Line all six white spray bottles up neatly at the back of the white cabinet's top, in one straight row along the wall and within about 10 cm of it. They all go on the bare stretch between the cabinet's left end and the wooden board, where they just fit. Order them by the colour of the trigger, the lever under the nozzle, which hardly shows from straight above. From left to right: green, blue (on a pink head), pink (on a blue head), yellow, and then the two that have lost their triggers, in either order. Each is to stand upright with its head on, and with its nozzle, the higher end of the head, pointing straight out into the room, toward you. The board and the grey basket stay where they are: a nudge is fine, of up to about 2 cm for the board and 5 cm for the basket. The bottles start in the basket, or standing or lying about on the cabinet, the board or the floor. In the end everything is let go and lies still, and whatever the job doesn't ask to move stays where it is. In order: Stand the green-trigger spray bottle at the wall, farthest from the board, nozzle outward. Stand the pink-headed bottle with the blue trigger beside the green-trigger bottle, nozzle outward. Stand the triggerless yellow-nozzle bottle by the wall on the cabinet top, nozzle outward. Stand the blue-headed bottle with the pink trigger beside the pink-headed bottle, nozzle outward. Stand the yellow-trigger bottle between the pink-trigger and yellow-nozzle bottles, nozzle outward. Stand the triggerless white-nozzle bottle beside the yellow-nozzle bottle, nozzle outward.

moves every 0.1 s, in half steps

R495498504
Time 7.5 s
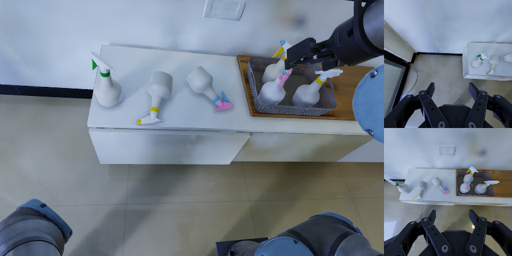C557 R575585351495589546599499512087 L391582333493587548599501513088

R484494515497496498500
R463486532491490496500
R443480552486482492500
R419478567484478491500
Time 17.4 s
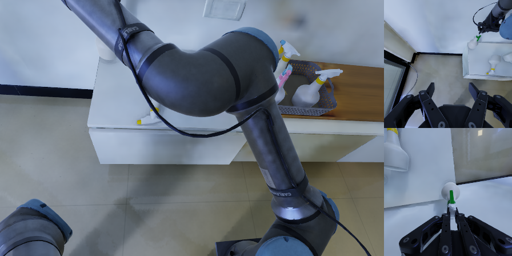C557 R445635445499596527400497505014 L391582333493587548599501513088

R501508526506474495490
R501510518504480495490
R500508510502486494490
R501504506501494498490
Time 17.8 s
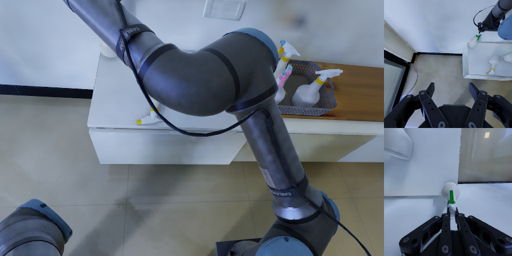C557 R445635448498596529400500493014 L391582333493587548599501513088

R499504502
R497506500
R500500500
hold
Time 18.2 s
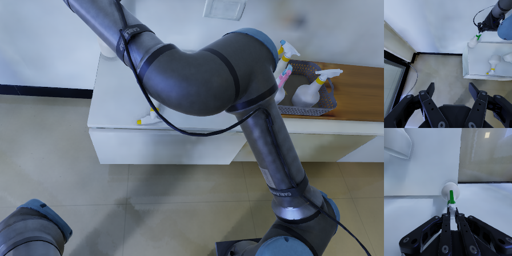C557 R445635448498596529400500493014 L391582333493587548599501513088

hold
hold
hold
R502510501
R506518502
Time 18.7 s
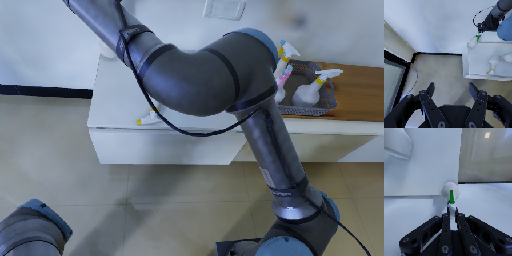C557 R445637448498596529400500493014 L391582333493587548599501513088

R507518500
R504510501
R500506500
R500506500
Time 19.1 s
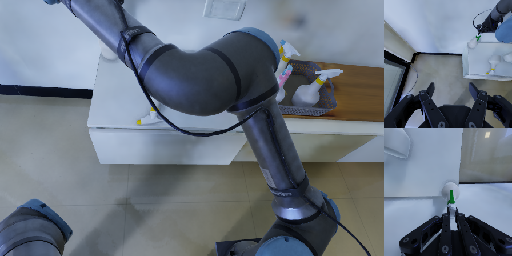C557 R446639448498596530400500493014 L391582333493587548599501513088

R500506500
R500504500500500500534
R500500500500500500534
R500502500500500500534
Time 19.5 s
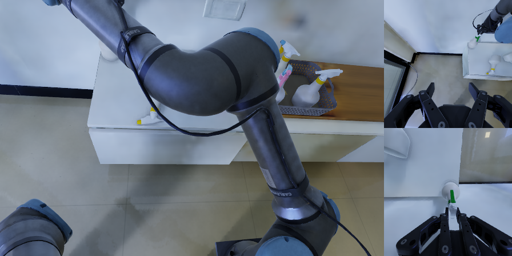C557 R446639448498596530400500493028 L391582333493587548599501513088

R500500500498500499525
R500500500500500500513
hold
R501504498
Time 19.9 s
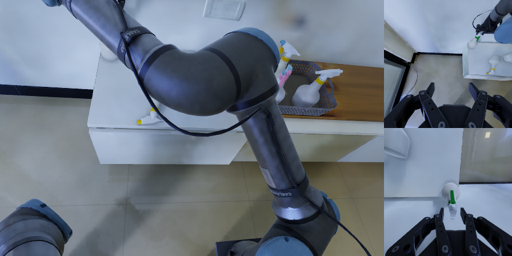C557 R446640448498596529400500493048 L391582333493587548599501513088

R500496500
R500496500
hold
hold
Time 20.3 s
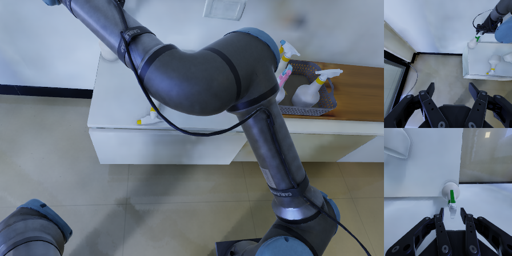C557 R446639448498596530400500493048 L391582333493587548599501513088

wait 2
R500488500
R500476500
R500466500
R500468500
R500468500
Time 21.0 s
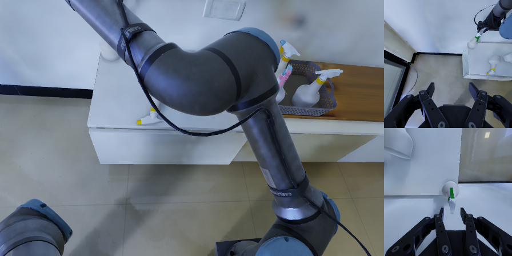C557 R446633448498595530400500493048 L391582333493587548599501513088

R500470500
R500484500
hold
R500504500
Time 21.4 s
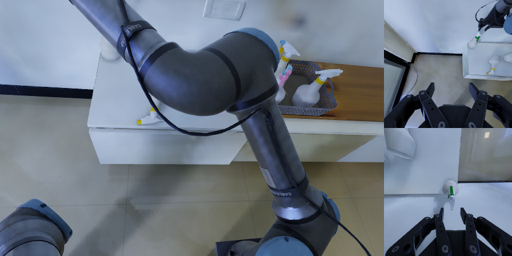C557 R446630448498595530400500493048 L391582333493587548599501513088

R500504500
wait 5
R502502501500502500500
R508504503500510507500
R515510506499522514500
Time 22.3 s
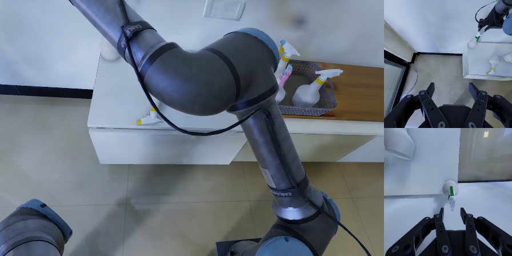C557 R447632449497596529400498497048 L391582333493587548599501513088

R527512508499532524500
R535510507499540532500
R546512505498548539500
R554514498496554542500
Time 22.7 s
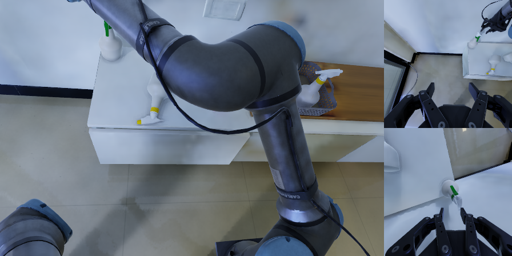C557 R453635450485594530405478523048 L391582333493587548599501513088

R564516491495558546500
R573516480494560548500
R580514470491560548500
R582512462488558549500
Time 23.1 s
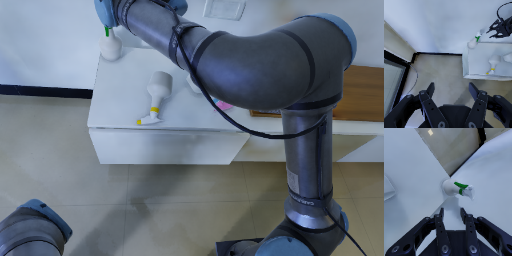C557 R467639446470589534431455557048 L391582333493587548599501513088

R585510454488554549500
R583508447488550546500
R579504442489544542500
R571502443489538537500
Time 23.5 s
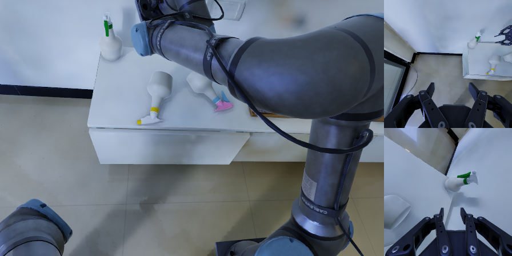C557 R482641437457582539467446577048 L391582333493587548599501513088

R559500449491530531500
R543498460493522522500
R528496473495512514500
R512496487498506506500
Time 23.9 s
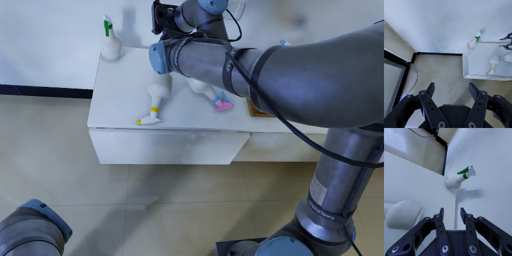C557 R489642430452577541484446583048 L391582333493587548599501513088

R502496497
hold
R498496499
R498496499
R498496499
